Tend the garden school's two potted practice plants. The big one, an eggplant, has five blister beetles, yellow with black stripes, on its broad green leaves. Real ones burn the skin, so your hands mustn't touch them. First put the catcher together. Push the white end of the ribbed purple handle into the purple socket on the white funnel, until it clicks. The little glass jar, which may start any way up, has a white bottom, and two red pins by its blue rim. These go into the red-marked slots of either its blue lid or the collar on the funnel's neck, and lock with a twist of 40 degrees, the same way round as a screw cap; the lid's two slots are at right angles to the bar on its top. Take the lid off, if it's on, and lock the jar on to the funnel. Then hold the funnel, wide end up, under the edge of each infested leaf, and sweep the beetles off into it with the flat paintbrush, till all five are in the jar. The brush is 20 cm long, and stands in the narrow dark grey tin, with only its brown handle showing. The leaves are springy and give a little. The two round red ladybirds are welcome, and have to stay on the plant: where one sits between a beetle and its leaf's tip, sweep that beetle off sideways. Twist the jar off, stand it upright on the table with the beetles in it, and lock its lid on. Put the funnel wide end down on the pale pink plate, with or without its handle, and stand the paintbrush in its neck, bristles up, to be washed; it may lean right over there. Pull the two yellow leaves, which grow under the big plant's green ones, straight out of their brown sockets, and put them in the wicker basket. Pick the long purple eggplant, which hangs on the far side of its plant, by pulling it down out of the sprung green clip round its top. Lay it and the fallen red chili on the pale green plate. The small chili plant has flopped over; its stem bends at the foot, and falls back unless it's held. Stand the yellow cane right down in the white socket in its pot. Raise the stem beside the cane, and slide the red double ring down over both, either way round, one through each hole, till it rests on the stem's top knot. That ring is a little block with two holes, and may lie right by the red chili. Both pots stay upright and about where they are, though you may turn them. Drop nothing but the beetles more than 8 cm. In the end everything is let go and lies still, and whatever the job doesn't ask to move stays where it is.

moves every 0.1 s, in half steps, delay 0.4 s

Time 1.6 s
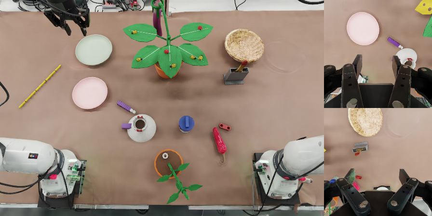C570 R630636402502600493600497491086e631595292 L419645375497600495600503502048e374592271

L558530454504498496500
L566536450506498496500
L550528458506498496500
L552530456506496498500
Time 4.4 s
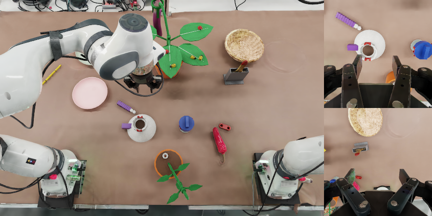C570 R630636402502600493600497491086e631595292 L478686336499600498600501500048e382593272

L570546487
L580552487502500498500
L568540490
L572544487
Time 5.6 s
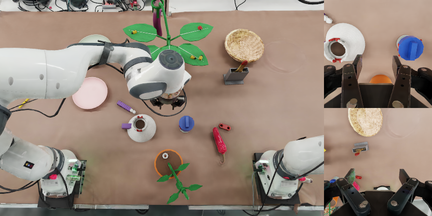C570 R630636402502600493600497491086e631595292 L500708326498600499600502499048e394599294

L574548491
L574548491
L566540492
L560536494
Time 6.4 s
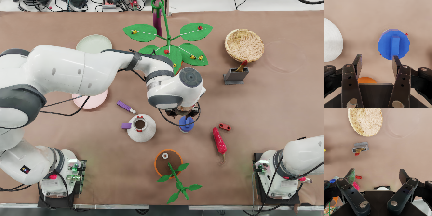C570 R630636402502600493600497491086e631595292 L516722319499600499600501498048e406609305

L536512506
L534512506
L532512506
L532512504
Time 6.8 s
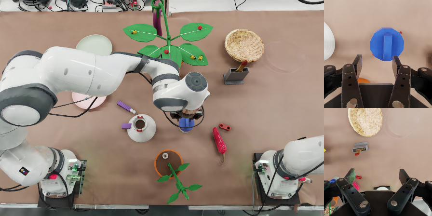C570 R630636402502600493600497491086e631595292 L520726318499600498600501498048e411613307

L528510506
L526506508
L522502510
L520500512
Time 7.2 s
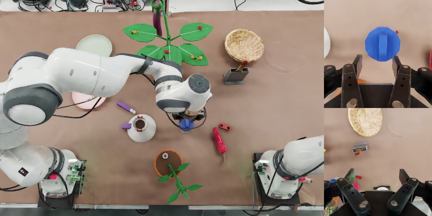C570 R630636402502600493600497491086e631595292 L523728317499600498600501499048e413615307

L518498512
L516498510
L516500510
L516500510
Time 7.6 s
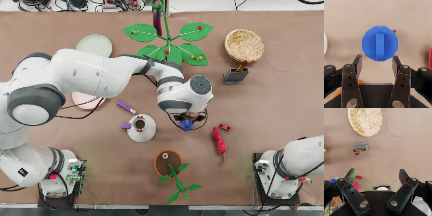C570 R630636402502600493600497491086e631595292 L524729317499600498600501499048e414616308

L516500510
L516500510
L516500510
L516500510
L514500506
L510500504
L504502502
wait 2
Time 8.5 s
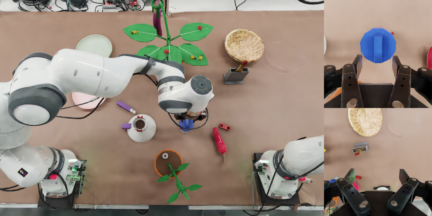C570 R630636402502600493600497491086e631595292 L525728317500600499600500499048e414616308

hold
hold
hold
L500502500
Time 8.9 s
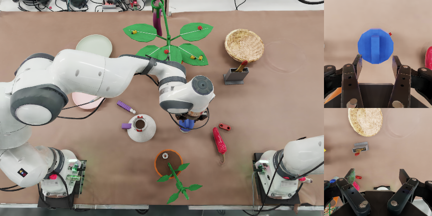C570 R630636402502600493600497491086e631595292 L526729318500600500600500499048e415617308

L500506500
L498518502
L498530502
L498540502
L498544500
L498542498
L498530498
L498522498
L496518498
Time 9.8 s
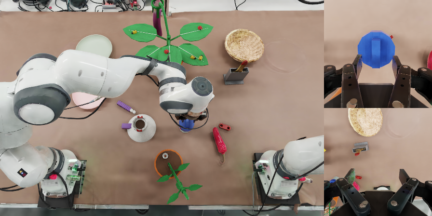C570 R630636402502600493600497491086e631595292 L526732319500600500600500499048e416618309

L496516500
L496518500
L496514498
L494514498
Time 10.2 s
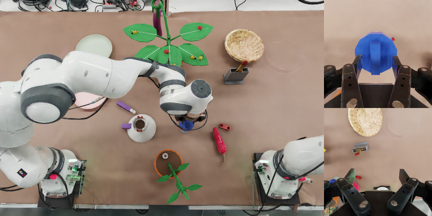C570 R630636402502600493600497491086e631595292 L526737319499600500600501499048e418620310

L494514498
L494510498
L494508498
L494504496
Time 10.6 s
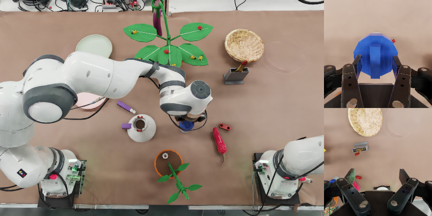C570 R630636402502600493600497491086e631595292 L526739319499600500600501499048e418621310

L494502496
L494502496
L494502498
L494502498
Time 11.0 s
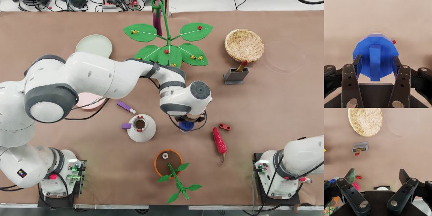C570 R630636402502600493600497491086e631595292 L526741319500600500600500499048e419622311

L494502498
L494500498500500500460
L494500498500500500460
L494500498500500500460
L494500498500500500470
L494500498500500500485
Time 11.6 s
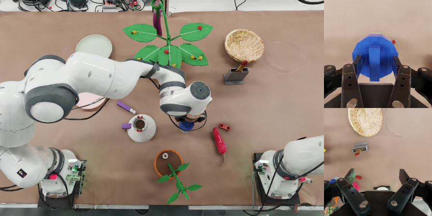C570 R630636402502600493600497491086e631595292 L526741319500600500600500499048e419622311

L494500498500500500485
L494500498500500500485
L494500498
L494500498
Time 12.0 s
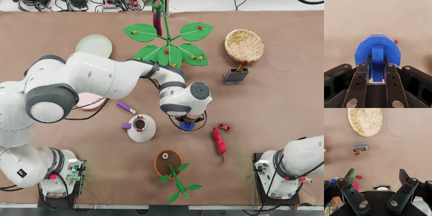C570 R630636402502600493600497491086e631595292 L526741319500600500600500499015e419622311

L494500498
L494500498
L494500498
L494500498
L494500498
L494500498
L494500498
L494500498
L494500500
L494500500
L496500500
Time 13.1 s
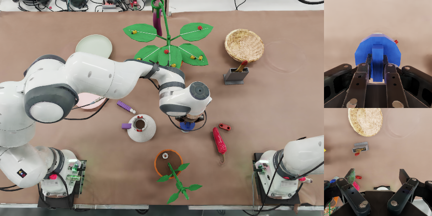C570 R630636402502600493600497491086e631595292 L526741319500600500600500499015e418622311

L496498500
R494502496500500504500 L496494502
R488504492500500506500 L496490502
R472508480498500516500 L496476502
R454512468498500524500 L498464502
R436514454498500536500 L494444502500500498490
R428516441498502542500 L492424502
R444510442500502534500 L494424502
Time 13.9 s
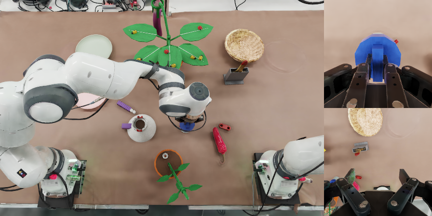C570 R630637402502600493600497491086e631595292 L526741318500600500600500499015e418621310

R442510436500500536500 L482412502502502492490
R434512434500500540500 L470406504502504486490
R442510442502500536500 L470418502502504486490
R444514442502500536500 L454414506504508478490
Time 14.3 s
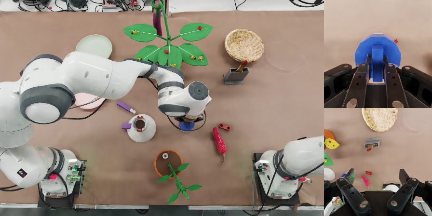C570 R621640399487599490599512490086e632594289 L525738319501600501600499499015e416619309

R440514440502500536500 L446410508506510474490
R440512442502502536500 L444412506508510472490
R438512440502502538500 L432408512512510470490
R438512440502502538500 L428404513514510468490
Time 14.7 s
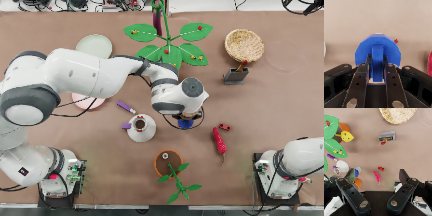C570 R612642392470595488595529489086e632593282 L522729319505600503600495500015e410612306

R440510440502502538500 L430404515516510468490
R434512438502502540500 L430400519520510466490
R428512435502502544500 L432394522524510464490
R436510442502502538500 L448402520526510468490
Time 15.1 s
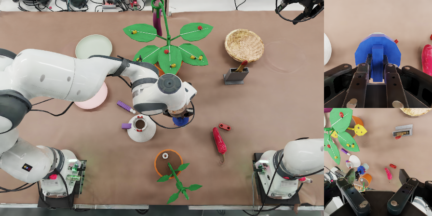C570 R603644386455588487589544489086e632592276 L514721320519598504598481497015e398602298

R434512438502502538500 L460396518528510466490
R428510437502504542500 L476388512526510462490
R436506444502504536500 L494398504520512466490
R434508440502504538500 L504398500518514464490
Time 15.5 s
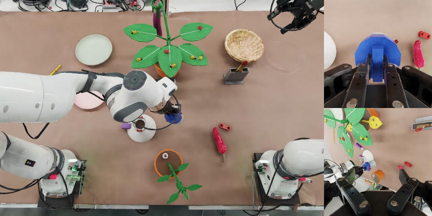C570 R593647379439578485579560487086e632592270 L504711321536593506593464493015e387594279

R430508439502504540500 L512396498516516460490
R440504446502504536500 L520406494514516464490
R436506442502504538500 L522402494516516464490
R432506440502506542500 L526394492516516460490
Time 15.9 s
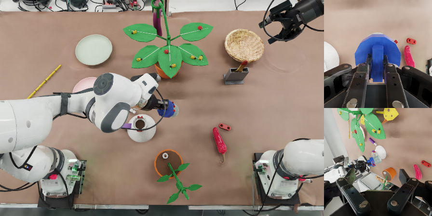C570 R584649372426565484567573486086e633592264 L496702325550586515587452487015e379592263

R442502448502506536500 L528400490514516464490
R438506444502506538500 L536392492514518462490
R434504442502506540500 L548382494516518458490
R444500450502506536500 L552386496514516460490
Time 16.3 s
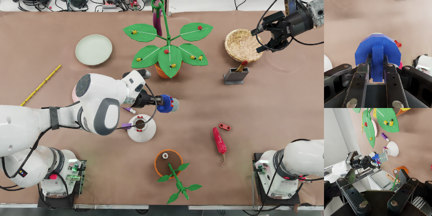C570 R574652365416551483553583484086e633592260 L494693327563576518578440480015e372592261

R440504444502506536500 L566374498516518456490
R436504442500506540500 L578366499516520454490
R446498450502506534500 L576372499514518456490
R442502446500506536500 L578366507516518454490
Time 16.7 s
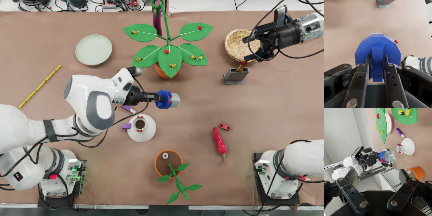C570 R566654359408536483539591483086e634593257 L493687328572567520569433475015e367592261

R438502444500506540500 L578360515518518452490
R446498452500504534500 L572368513516516456490
R446502448500504534500 L566374514516512460490
R448502456500502532500 L560382512514510464490
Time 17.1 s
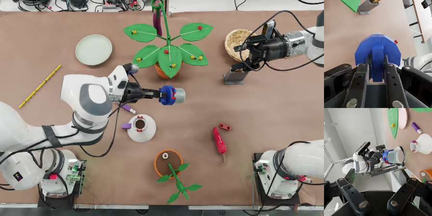C570 R555657352403517483520596481086e635593256 L497677329583552519556424467015e365592260

R450500462500502532500 L558390506514510466490
R460504472498502526500 L552398504514510470490
R466504480498502524500 L548406504512508474490
R470504486498502520500 L544412504512506476490
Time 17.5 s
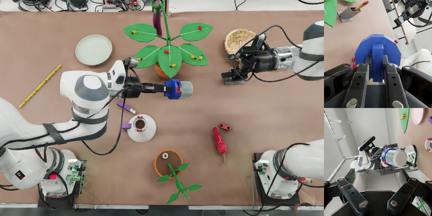C570 R547658345401501485504598480086e636593257 L502669331590540517543418461015e365592260

R472502488500502518500 L542414504510506478490
R474500490500502516500 L542416504510506478490
R476500490500502516500 L542418504510506480490
R482498492500502514500 L540420504510506480490
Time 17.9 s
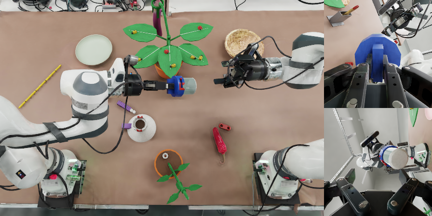C570 R542659340402489485493598479086e635592260 L504664332593533515537417458015e365592260

R482500492500502512500 L540422502510506480490
R482500492500504512500 L538424502508506480490
R484498494500504512500 L538426502508504482490
R486498494500502510500 L538426502508504482490
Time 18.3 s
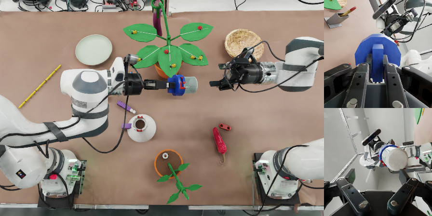C570 R539660338403483485487597479086e634592263 L505663332594531515535416458015e365592260

R492496498500502508500 L538426502508504482490
R494496500500502506500 L538428502508504482490
R494494502 L538428502508504482490
R494494502 L536428502508504484490
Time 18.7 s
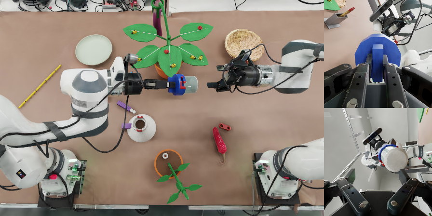C570 R537660337403480485483596479086e634592266 L505663332594531515534416457015e365592260

R494494502 L536428502508504484490
R494494502 L536428502508506484490
R494494502 L536428502508506484490
R494496500 L536428502508506484490
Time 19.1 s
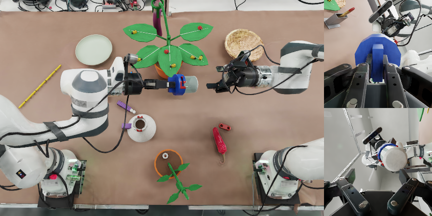C570 R537660336403479485483596479086e633592266 L505663332594530515534416458015e365592260

L538428500508506484490
L538428500510506484490
L532436502508504486490
L526448502506502488490
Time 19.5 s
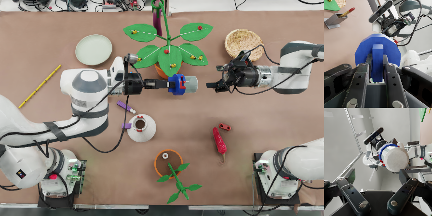C570 R536660337404478485481596479086e633592267 L505662332594530515534416458015e365592260

L524456500506502488490
L524456500506502490490
L524456500506502490490
L524458500506502490490
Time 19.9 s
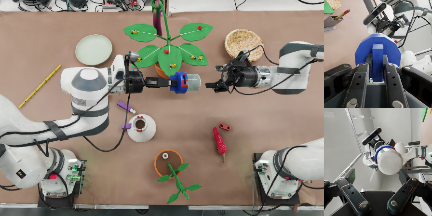C570 R536660337404477486480596479086e633592267 L507659332595528514531416456015e365592260

L524458500506502490490
L524458500506502490490
L524458500506502490490
L524458500504502490490
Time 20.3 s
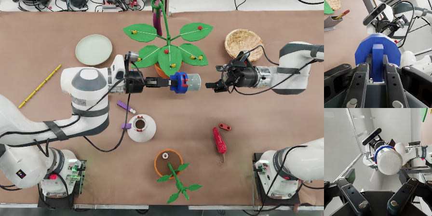C570 R536660336404477486480596479086e633592267 L507659332595528515531416456015e365592260

L520462500504502490490
L516474500502502494490
L510486500
L508490500
L508490500
L508490500
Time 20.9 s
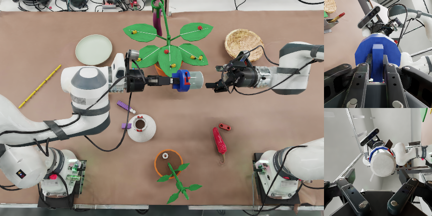C570 R536660336404477486480596479086e633592267 L508655332596524515528416454015e365592260

L508490498
L508490498
L508490498
L508490498
L508490498
L508492500
L506494500
L504498500
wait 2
